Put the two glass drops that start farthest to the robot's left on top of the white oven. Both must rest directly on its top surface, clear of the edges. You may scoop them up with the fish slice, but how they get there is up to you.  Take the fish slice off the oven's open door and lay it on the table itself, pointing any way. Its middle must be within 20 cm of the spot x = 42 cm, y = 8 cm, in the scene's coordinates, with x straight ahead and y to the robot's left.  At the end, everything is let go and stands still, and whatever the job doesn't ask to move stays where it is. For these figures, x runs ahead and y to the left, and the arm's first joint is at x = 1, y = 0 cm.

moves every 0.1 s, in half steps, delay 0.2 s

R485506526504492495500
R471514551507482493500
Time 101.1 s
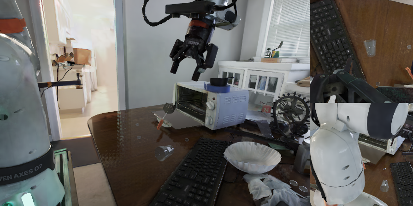C516 R521520376469595494441485580089e435426335

R469514555509482492500
R456516565512478490500
R451516569513476487500
R447516574516474485500
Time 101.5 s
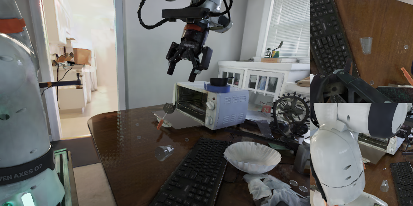C516 R518522382471595493436485575089e434426335

R443516578516472485500
R441518579518472487500
R442518577518472487500
R444518576518470487500
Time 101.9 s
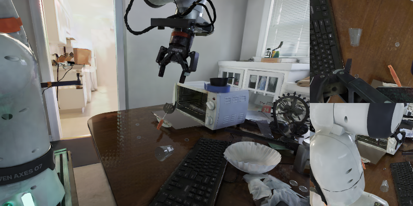C516 R512525394477597495426486565089e431426334

R445518575516470485500
R445518575516470485500
R446518576518472487500
R446518576518472487500
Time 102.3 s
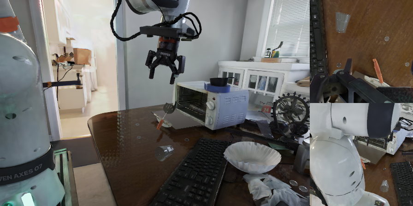C516 R505528406484599499416487552089e428426334

R448518575518472487500
R448516575518470487500
R446516576518470487500
R448516575518470487500
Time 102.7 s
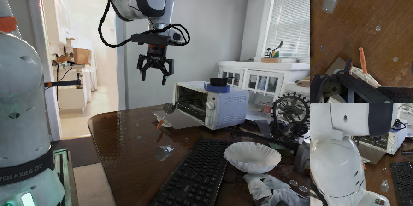C516 R498532419490599504409489539089e426426334

R449518577518470487500
R453518572516472488500
R459518566512476490500
R472514546510484494500
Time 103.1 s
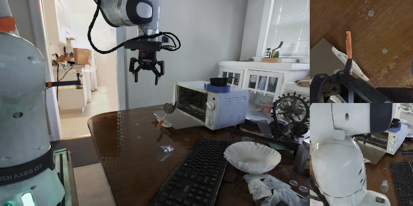C516 R490534431496599510403493524089e425426335

R480514539508486495500
R485512533508486495500
R485510533507488496500
R483510530507488496500
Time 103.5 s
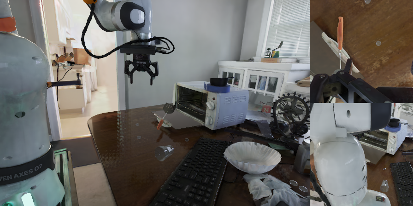C516 R485536438499599514401497515089e426426336

R485508526505490497500
R490506518506492498500
R492506517506494498500
R493506516506494498500
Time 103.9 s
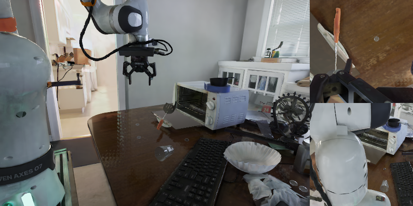C516 R483537442500599516401499510089e426426337

R490506518505494497500
R488506519503492498500
R491504515503494498500
R495504510
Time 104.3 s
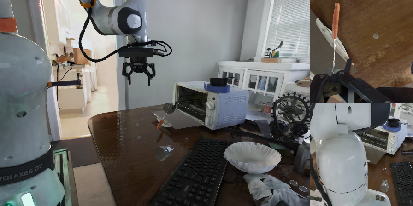C516 R482538444501598517400500508089e427426338

R499502506
R500502504
hold
hold
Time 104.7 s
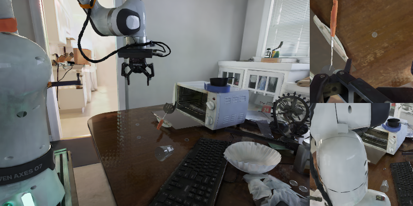C516 R481538445501598518400500507089e427426339

hold
hold
hold
hold
hold
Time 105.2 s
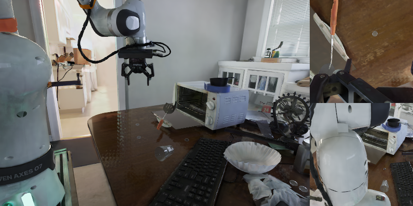C516 R481538446501598519400500505089e427426339

hold
hold
R499528506496504500460
R495556510494508502460
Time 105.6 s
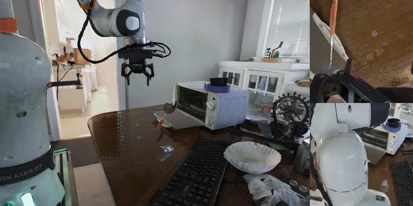C516 R481538446501598519400500506089e427426339

R496556512494508502460
R496572517489510502465
R497580518488512500475
R501582521487514499484
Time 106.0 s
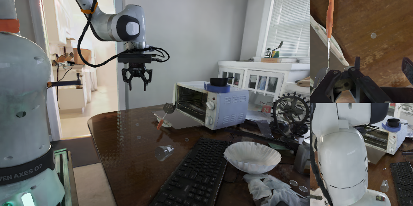C516 R480544447500598517400499507061e429427343

R500590526486514500494
R502592529486516500500
R504588533486514500500
R504586533486514500500
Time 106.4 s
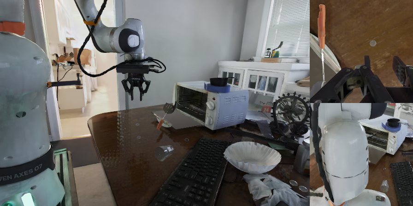C516 R478556448500599512401499512041e435428350

R502580534488514500500
R501572532490512499500
R501552528492508498500
R502542525492508498500
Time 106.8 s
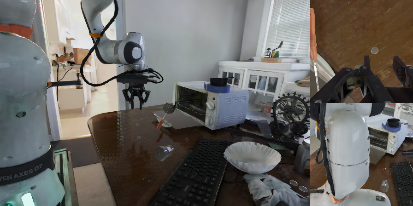C516 R478568450499600506402498518041e442432360

R504534521493508497500
R506532520493508497500
R507530515493506497500
R509528514492506495500
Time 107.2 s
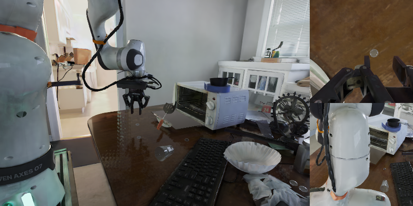C516 R477575452498600504402498521041e446435365

R509526514494504494500
R509524514494504494500
R507524512494504494500
R509522511494504494500
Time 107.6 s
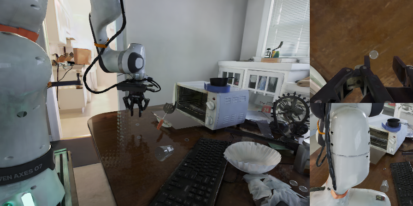C516 R476578454498600502403497523041e448437368

R510516508495504496500
R511510507497504495500
R511506507497504495500
R510504505497504495500
